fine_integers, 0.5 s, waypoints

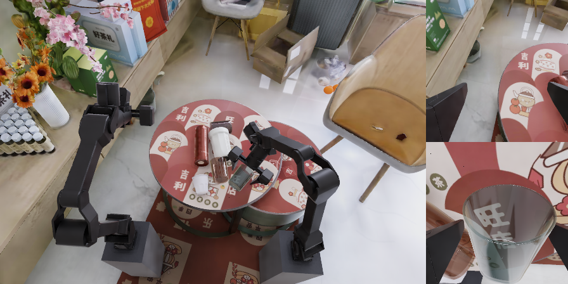R 269 -104 33, -18 31 -93, -55 -82 -17, 86. L 358 306 287, 77 -2 -63, -2 -100 1, 86. Camera -198 15 938, 57 1 -82, 6 -100 3
26860,-10395,3311,-27506,7993,3771,8600,35756,30584,28728,28215,-139,13377,8600

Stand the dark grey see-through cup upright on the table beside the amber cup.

26884,-10338,3304,-27490,8024,3761,2033,35757,30584,28732,28215,-134,13394,8600
